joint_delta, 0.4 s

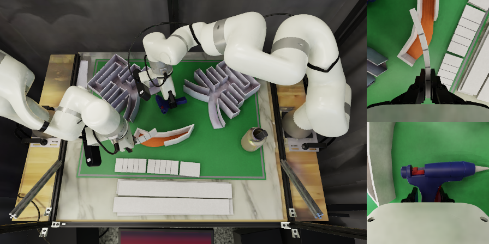R joints -17 37 -91 20 70 -46, 87 0 52, -37 -16 -91, 86 30 -40, 36. L joints -15 -10 -39 3 44 -215, -104 138 132, 3 -9 -100, -96 -29 0, 7. Camera -332 -57 970, 34 1 -94, 0 -100 -1

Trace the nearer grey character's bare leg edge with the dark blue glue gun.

R486490505462546574486 L500500500500500500493
